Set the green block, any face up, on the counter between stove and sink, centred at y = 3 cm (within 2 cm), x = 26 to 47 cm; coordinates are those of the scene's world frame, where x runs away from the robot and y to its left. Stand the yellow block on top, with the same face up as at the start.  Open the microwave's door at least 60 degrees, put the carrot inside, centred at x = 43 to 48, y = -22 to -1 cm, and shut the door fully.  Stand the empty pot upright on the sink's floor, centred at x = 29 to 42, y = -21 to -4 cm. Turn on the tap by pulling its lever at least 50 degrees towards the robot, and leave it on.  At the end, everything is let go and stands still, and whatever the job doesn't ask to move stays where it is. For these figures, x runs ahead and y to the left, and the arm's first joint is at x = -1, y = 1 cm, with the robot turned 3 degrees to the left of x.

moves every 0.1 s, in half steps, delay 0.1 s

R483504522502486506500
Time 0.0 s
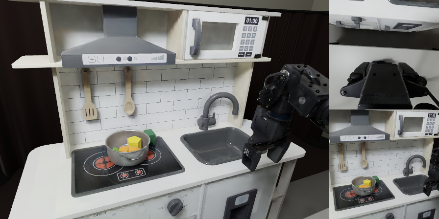C522 R548558334497599516410505458052

R464506540505470513500
R438512568506450521500
R423516589508438527500
R415520603509436529500
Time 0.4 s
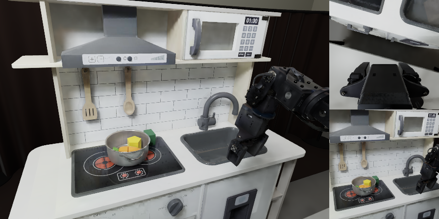C522 R540560343482597518424498435052

R415520603506436528500
R415522603506436528500
R414524606506434528500
R414526606506434528500
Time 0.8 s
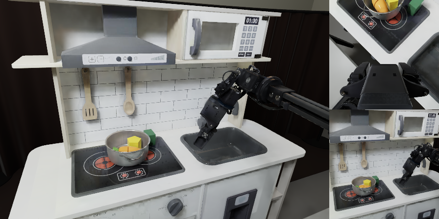C522 R522563362455589510465493407052

R414530606504434528500
R416532600504438526500
R417534592502440523500
R432534575500450517500
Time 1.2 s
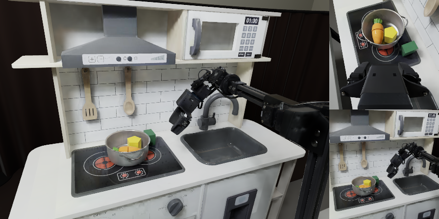C522 R507565383438578493509499400052

R442532561498458511500
R455528545498468505500
R460524536497474503500
R469520525497480503500
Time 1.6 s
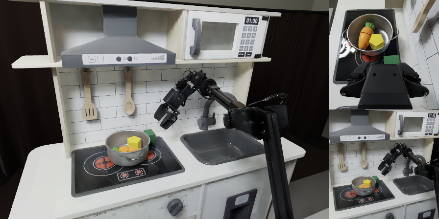C522 R498569395436574479534502406052

R474518516498486501500
R482512505498492501500
R486504497499494503500
R489498494
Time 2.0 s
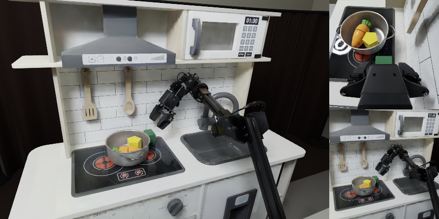C522 R496571399437573474540502409052

R489496494
R491496493
R491496493
R491498493
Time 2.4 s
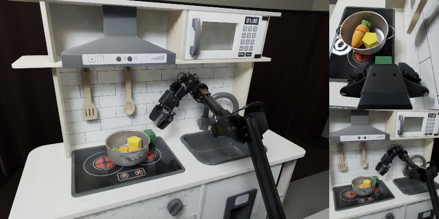C522 R496572399437573474541502409052

R491496493
R491496493
R491498493
R491498493
R491496493
R491496493
R492498495
R493498494
R493498494
R493498494
R493498494
R492496495
R492496495
R493496494
R493498494
R492498495
R494496496
R488514492
R480532486
R477544485
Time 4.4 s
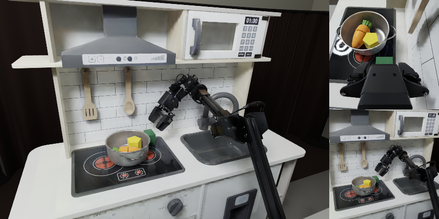C522 R495574398437573472541500409052

R475542484
R480532486
R485526489
R491512493
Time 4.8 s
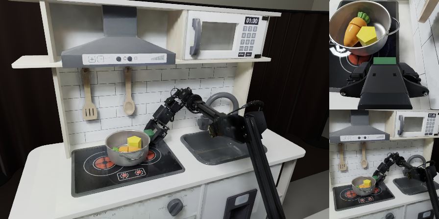C522 R491584396437572470541499409052

R492500495
R495494498
R495496498
R495496498
R495494498
R495494498
R495494498
R495496498
R495494498
R495494498
R495496498
R495494498
R497494497
R495496498
R495494498
R495494498504498499460
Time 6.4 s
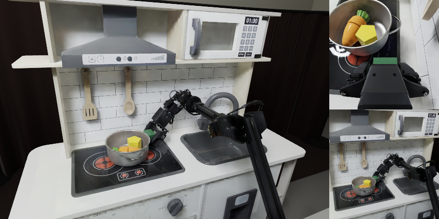C522 R491585396437572470541498409052

R495496498504498499460
R495494498504498499462
R497496497504498499462
R497496497502498499462
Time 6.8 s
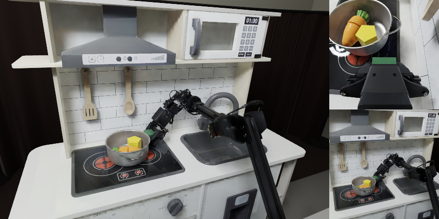C522 R491585396437572471541499409038

R500470500
R506446504
R523444493504500500490
R539458479
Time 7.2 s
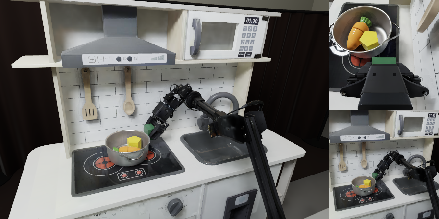C522 R491579396438572470543500410038

R560470456502506499490
R579476444506508500490
R593480430506510500490
R604478424507510502490
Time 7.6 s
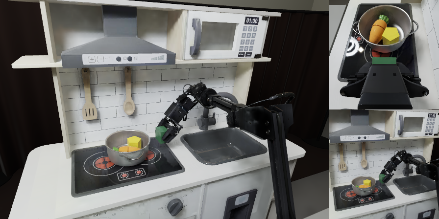C522 R503577386437572469541496409038

R590494434509510501490
R576512447508510499490
R547530467506506498490
R527542486
